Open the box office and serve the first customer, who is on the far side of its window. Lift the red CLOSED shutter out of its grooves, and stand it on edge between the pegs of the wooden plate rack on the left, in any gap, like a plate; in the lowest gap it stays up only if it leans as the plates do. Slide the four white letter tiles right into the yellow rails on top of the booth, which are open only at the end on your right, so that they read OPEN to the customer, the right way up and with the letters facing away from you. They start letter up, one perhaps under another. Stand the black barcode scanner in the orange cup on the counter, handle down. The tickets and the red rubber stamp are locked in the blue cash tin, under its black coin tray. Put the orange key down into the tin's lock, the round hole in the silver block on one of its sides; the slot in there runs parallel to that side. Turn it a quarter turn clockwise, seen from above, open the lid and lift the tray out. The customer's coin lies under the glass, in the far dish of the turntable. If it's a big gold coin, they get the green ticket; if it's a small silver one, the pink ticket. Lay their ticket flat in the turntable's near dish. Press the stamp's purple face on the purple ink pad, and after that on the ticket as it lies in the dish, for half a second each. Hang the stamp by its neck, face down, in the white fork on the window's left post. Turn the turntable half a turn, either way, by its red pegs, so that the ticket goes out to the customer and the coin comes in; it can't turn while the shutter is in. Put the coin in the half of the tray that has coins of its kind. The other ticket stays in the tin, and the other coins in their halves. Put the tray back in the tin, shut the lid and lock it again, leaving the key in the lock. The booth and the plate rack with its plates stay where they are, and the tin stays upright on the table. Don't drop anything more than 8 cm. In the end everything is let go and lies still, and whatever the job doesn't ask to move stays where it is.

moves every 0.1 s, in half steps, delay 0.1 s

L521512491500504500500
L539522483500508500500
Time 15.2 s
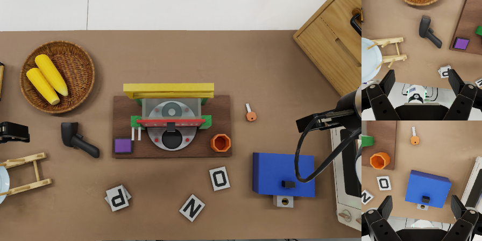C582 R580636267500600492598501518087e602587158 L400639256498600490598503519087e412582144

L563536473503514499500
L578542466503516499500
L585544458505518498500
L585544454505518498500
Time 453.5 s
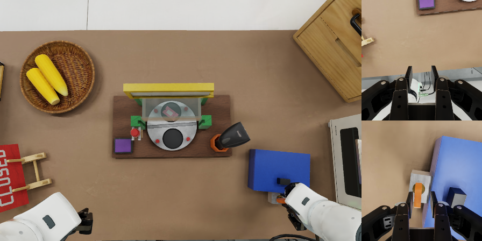C582 R586696214498600501493498600029e589593099 L440645215499600500600501492035e428589097

R502400488
R502402488
R502406488
R501436489
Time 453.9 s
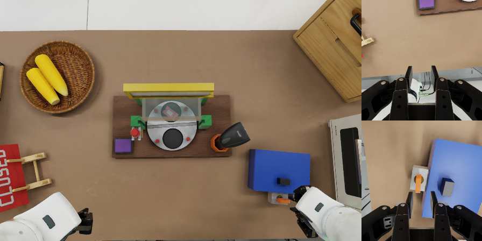C582 R587682213499600502493498600029e588595094 L440645215499600500600501492035e428589097

R500464488
R500486488
R500498488
R499498490
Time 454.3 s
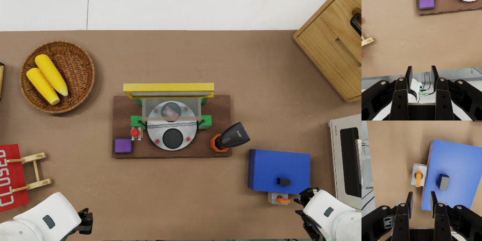C582 R587677213499600503493497600029e588596092 L440645215499600500600501492035e428589097

R499498490
R498498492
R497498496
hold
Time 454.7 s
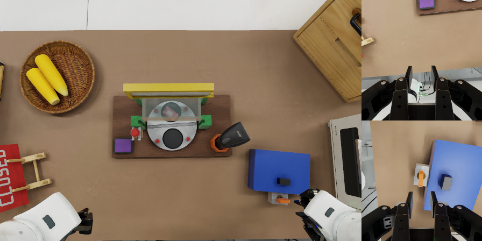C582 R587677212498600501493499600029e588596093 L440645215499600500600501492035e428589097

hold
hold
hold
hold
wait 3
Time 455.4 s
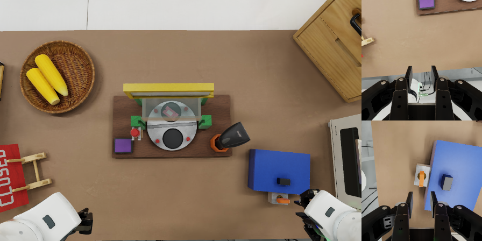C582 R587677212498600500493499600029e588596093 L440645215499600500600501492035e428589097

hold
hold
hold
hold
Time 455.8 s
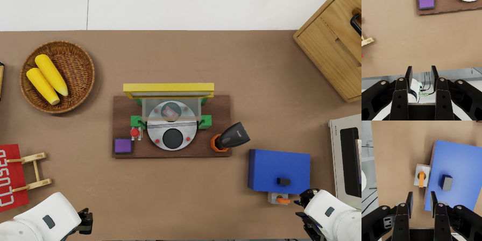C582 R587677212498600500493500600029e588596093 L440645215499600500600501492035e428589097

hold
hold
hold
hold
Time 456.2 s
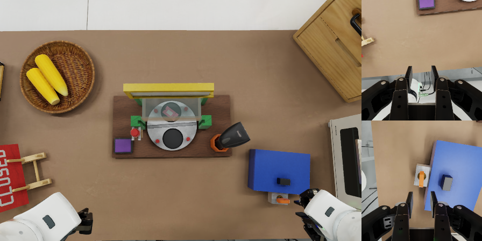C582 R587677212498600500493500600029e588596093 L440645215499600500600501492035e428589097

done
